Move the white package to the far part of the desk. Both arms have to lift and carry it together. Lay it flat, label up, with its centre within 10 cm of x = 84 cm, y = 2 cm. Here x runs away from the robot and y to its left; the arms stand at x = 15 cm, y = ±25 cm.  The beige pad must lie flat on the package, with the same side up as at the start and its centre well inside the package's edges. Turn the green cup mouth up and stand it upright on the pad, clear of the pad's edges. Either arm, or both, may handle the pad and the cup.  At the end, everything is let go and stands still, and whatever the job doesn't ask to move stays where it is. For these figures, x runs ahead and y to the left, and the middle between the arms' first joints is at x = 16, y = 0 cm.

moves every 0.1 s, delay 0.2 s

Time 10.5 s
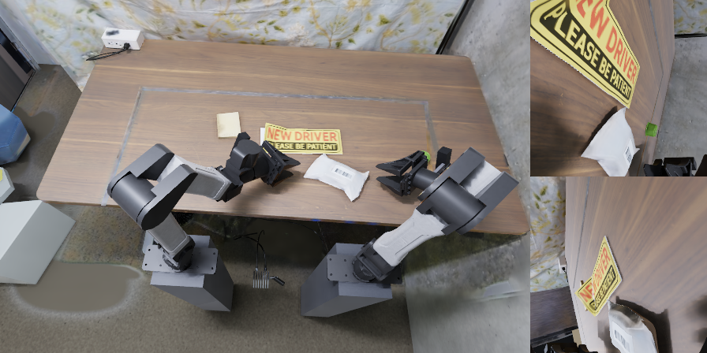C562 R583695356440543567528590467048 L524696359572544554536410526047

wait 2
R500501500 L500502500
R499503501 L500503500
R498507503 L502506502
R497511504 L503507503
R496515507 L505509505
R495517509 L507508506
R494517510 L509507508503499498500
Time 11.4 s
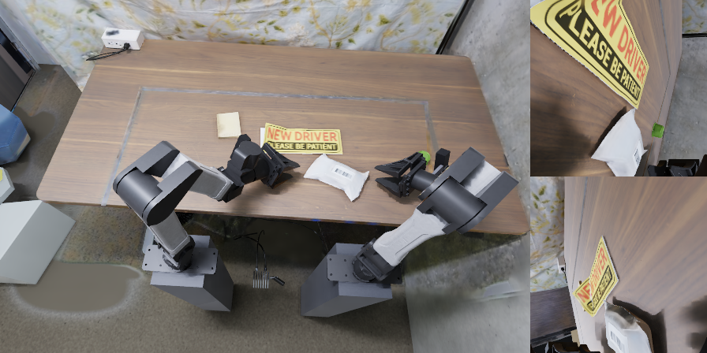C562 R582698356440543568528590468048 L524700359571547553537412528047

R494516511 L510505509503499497500
R496514510 L509501511504499497500
R497513509 L509498514505498496500
R498511507 L508499513504498497500
R499511506 L507501512503498499500
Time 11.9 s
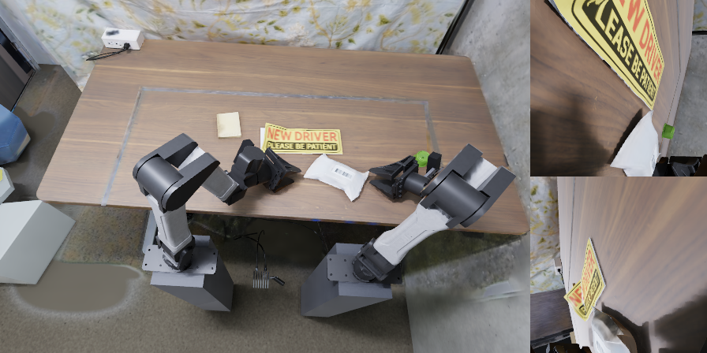C562 R581704357440543568528590467048 L526706359571548551538412529046

R499509504 L506502510
R498509503 L505503509
R498509502 L503503508
R499509502498499498500 L502503507
R499509501498499498500 L502503507
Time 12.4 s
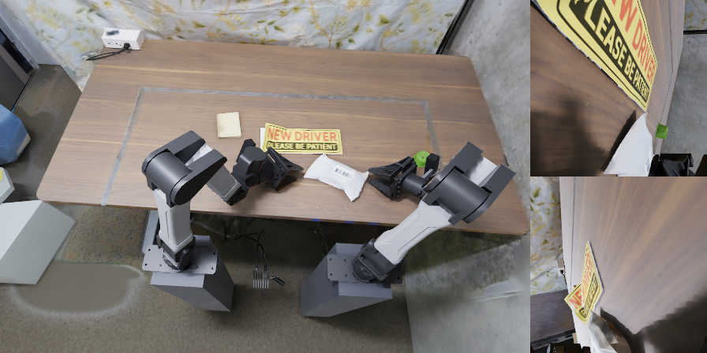C562 R581706359440540569526592469048 L527706360573544552535410527046

R499509501497499497500 L502503507
R499509501497499497500 L502503507
R499509501497499497500 L501503506
R499509501497499497500 L499503505
R499508501497499497500 L498503503
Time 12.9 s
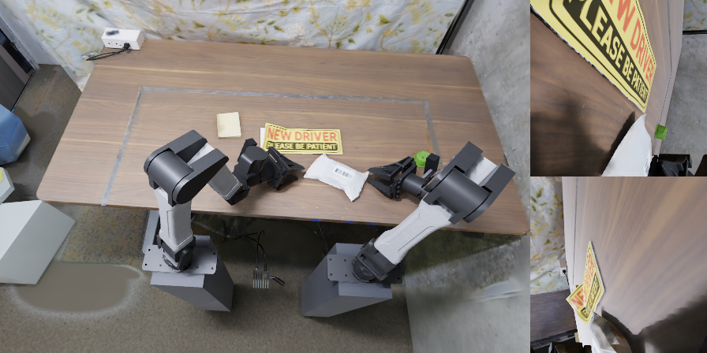C562 R580706359439539569525592470048 L528706361573544553534410527046

R499508501497499496500 L498503502
R499508501497499496500 L498503501
R499508500498499496500 L497503501
R499508500498499496500 L497503501
R499507500498499497500 L498503501
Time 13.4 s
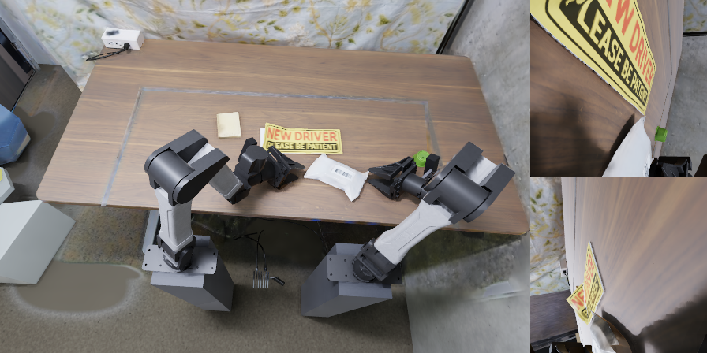C562 R580706359440539569524592469048 L529706362573544553535410527046

R499507500498499497500 L498503501
R499507500498499497500 L498503501
R499507500498499497500 L498503501
R499507500498499497500 L498503500
R499507500498499497500 L498503500
R499507500498499497500 L501503500
R499506500498499497500 L505502500
R499506500498499497500 L513502500
R500505500498499497500 L519502499
R500504500498499497500 L525502496
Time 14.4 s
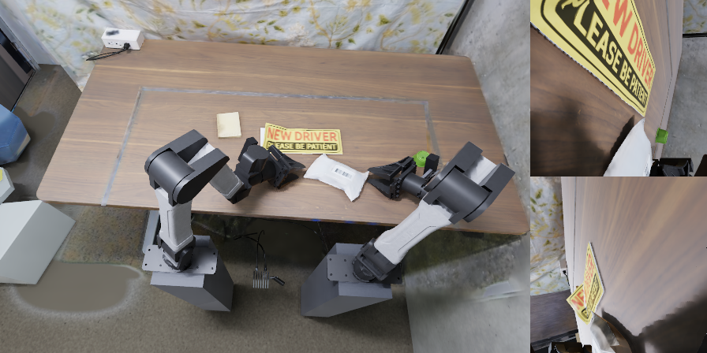C562 R580706359439539569524592469047 L529706363571544554535410526046

R500503500498499497500 L526502493498502499500
R500501500498499497500 L527502492497503498500
R500500500498499497500 L527502491497503498500
R500499500498499497500 L527501491497503497500
R500498500498499497500 L528501490497503497500
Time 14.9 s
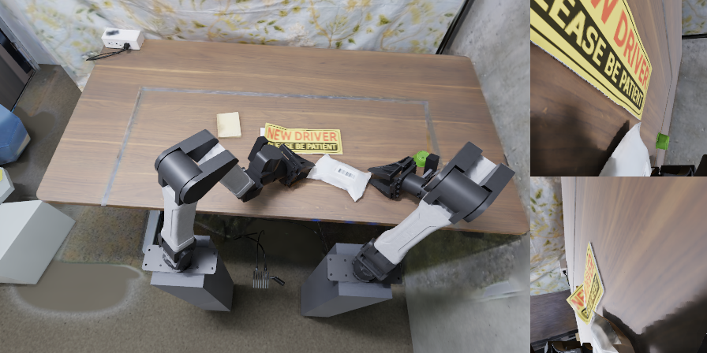C562 R580706359439539569524592469047 L537706364569544557537410525046

R500497500498499497500 L528501490496503497500
R500496500498499497500 L529501490496503497500
R500496500498499497500 L528501489496503498500
R500495500498499497500 L527501489496504497500
R500495500498499497500 L522501489496504497500
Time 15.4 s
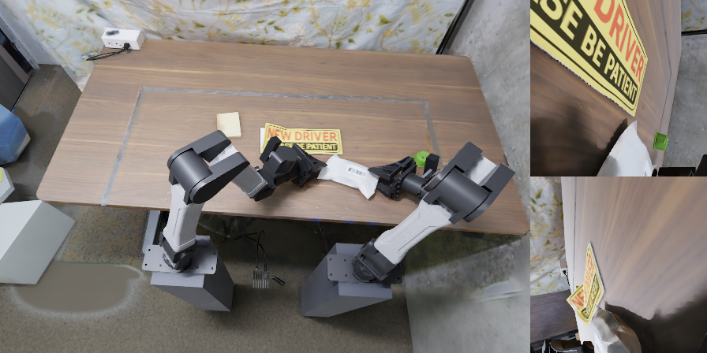C562 R580706359439539569524592469047 L546706364569544557537411525046

R500495500498499497500 L518501490496504497500
R501495500498499497500 L512501490497503497500
R501495500498499497500 L510501489497504497500
R501495500499499497500 L508501489497504497500
R501496499 L508501489497504496500
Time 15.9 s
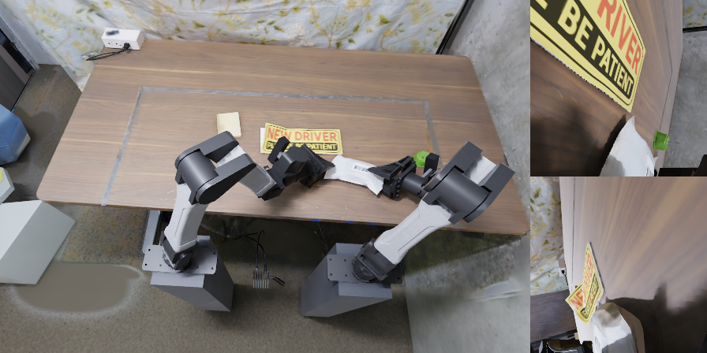C562 R580706359439541568526591468047 L552706364568545557538411525046

R501496499 L508501489497504496500
R501496500 L508501489497504496500
R501496501 L507501490497504497500
R502496502 L507501490497504497500
R502496502 L506501490497504497500
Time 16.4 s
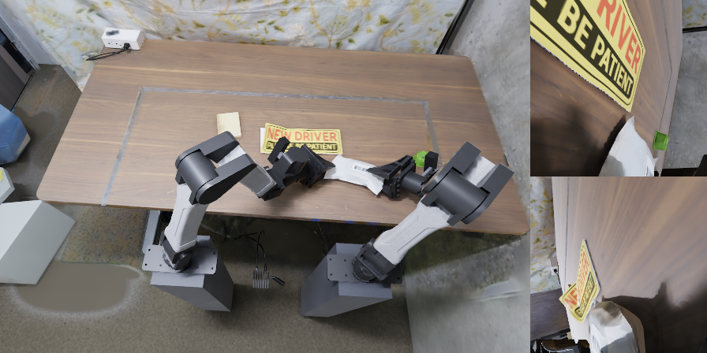C562 R580706359440544567529590466047 L552706364568545557537411525046

R502496502 L505501491497504498500
R501496502 L504501492498503499500
R501497502 L503501493498503499500
R500497502 L502501494498503500500
R500497501 L501501495499503500500
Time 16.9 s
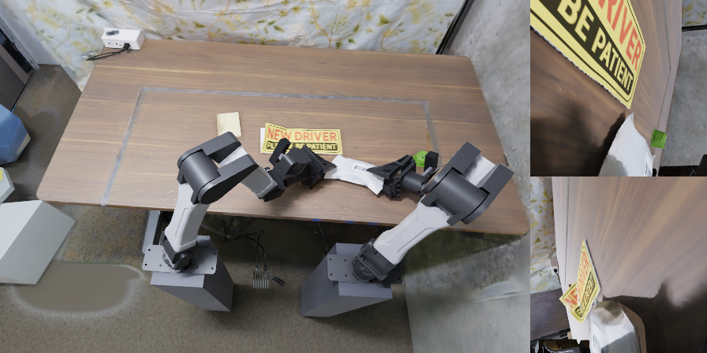C562 R580706359440544567529590466047 L553706363570544557536410526046

R500497501 L501501495
R500498501 L501501495
R500498501 L500501497
L500501498
L500501498
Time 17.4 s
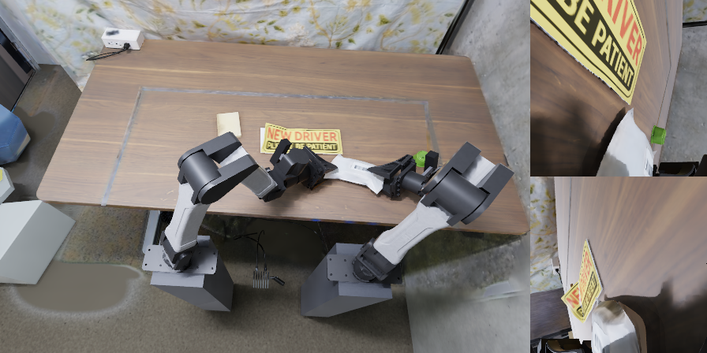C562 R580705359440543567528590467047 L553706362571544555535410526046

hold
hold
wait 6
R500501500500500500460 L500498500
R500501500500500500460 L500494500500500499500
R500501500500500500467 L501495500
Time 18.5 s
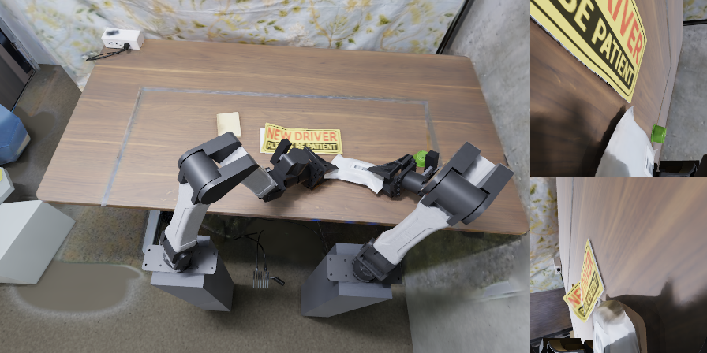C562 R580705359439543567528590468041 L554706362571544555535410526046

R501503499499500499475 L501495500
R501505499498500498475 L504496503
R501505499498500498476 L507497505
R501505499 L509497507500500500500
R501505499 L511498509
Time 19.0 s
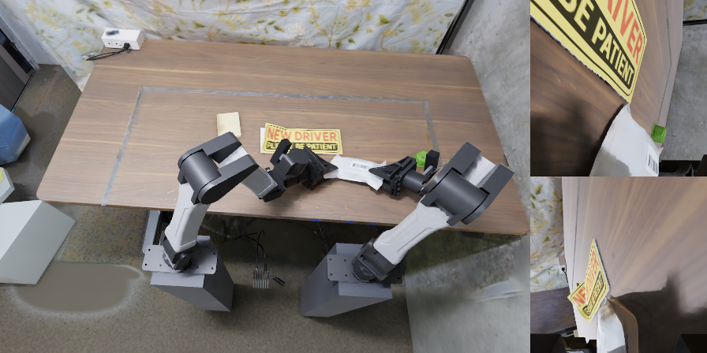C562 R580704359439540568526591469026 L554706362571544554536410526046

R500505498 L510498509
R500505498 L507498509
R498505498 L506498508
R498505498 L505498508
R498505498 L505498508
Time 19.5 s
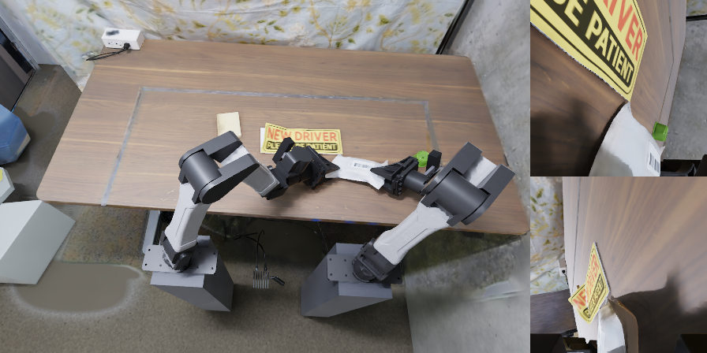C562 R581703360440540569526591469026 L555706362572546553537411527046

R498505498 L505498508
R498505498 L505498508
R498505498 L505498508
R498504498 L505498508
R498504498 L505498509
R498504498 L505498508
R498504498 L505498508
R499504498 L505498508
R499503498 L505497508501498499460
R499502498 L505496508501498499460
R499501498 L507489510502498497466
R498498498 L509482511504498496477
R498497498 L509481511504498496477
R498496498 L509479511504497496477
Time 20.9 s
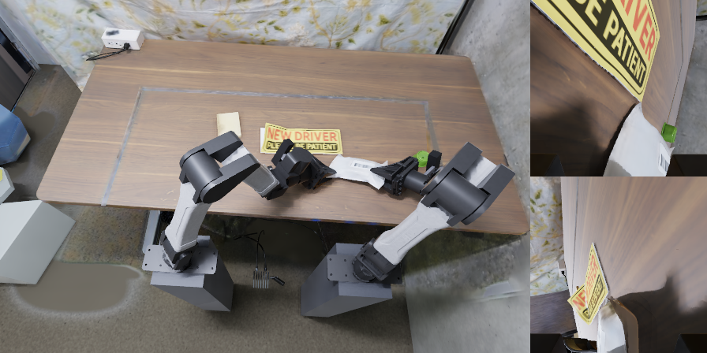C562 R581704360440541569526591468026 L554709361571549551540413529023

R498496498 L508480511504497496490
R498496498 L508480511504497496490
R498496498 L508480511504497496490
R498496498 L508480511504497496490
R497496498 L508480511504497496490
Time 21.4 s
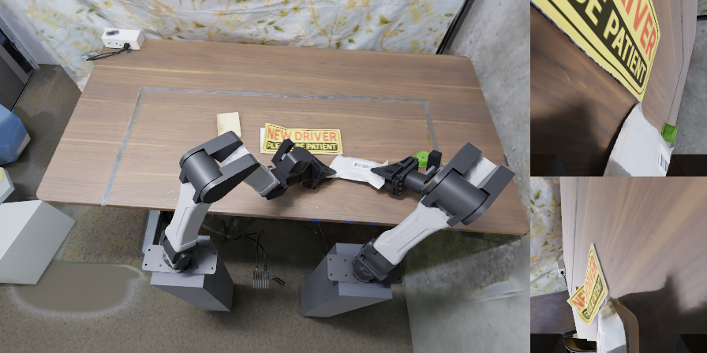C562 R581704360440541569526591468025 L554709361571549551540413529023

R497496498 L508480511504497496490
R497496498 L508480511505497496490
R497496498 L508480511505497496490
R497496498 L508480511505497496490
R497496498 L508480511505497496490
R497496498 L507480511505497496490
R497496498 L508480511505497496490
R497496498 L508480511505497496490
R500500500500500500490 L500500500500500500490
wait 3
R500499500 L500497500
R500498500 L500495500
R500495500 L500490500
R500493500 L500485500
R500491500 L500482500
R500490500 L500479500
R500490500 L500480501
R501491501 L501480502
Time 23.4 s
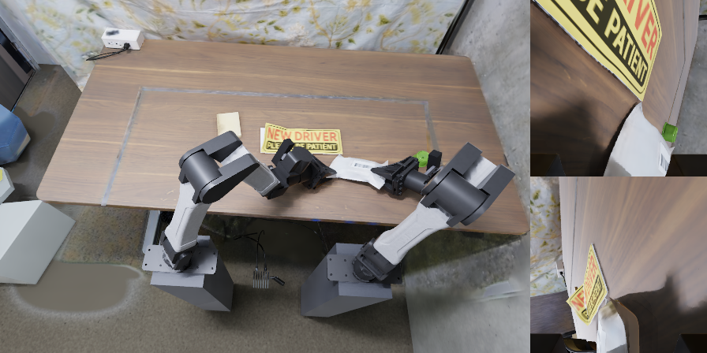C562 R581704359440542568526591467025 L554709361570550550540414530023

R501491502 L502481503
R501491503 L502481503503500499490
R501491503 L502481504503500499490
R501491503 L502481504503500499490
R502491503503500499490 L502482504504500498490
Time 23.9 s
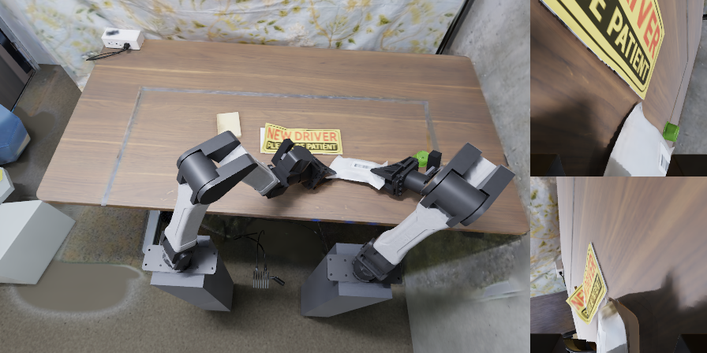C562 R581703359440543568526590466025 L554708360570552549541415532023

R502492504504499499490 L503483505504499498490
R503493505505499499490 L504484506505499497490
R503494505505499499490 L504485506505499497490
R503495505505499498490 L503487506505499497490
R502496504505499498490 L503488505505499497490
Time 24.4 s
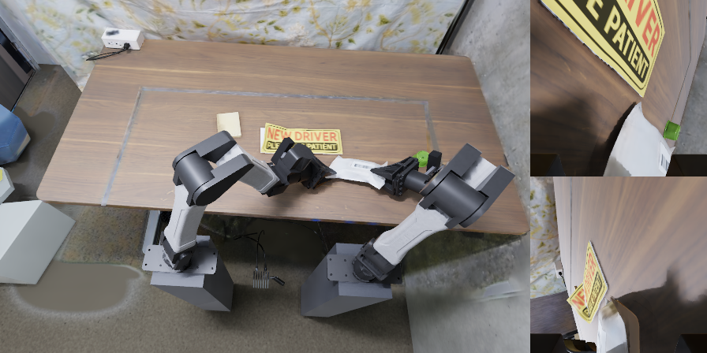C562 R581702359440544567525590463025 L554707360569554548543416533023

R502497504505499499490 L503489505504499497490
R502498503504500499490 L503490504504500497490
R502500502503500499490 L503492504503500497490
R502501502 L503493503502500497490
R502501501 L503493503502500497490
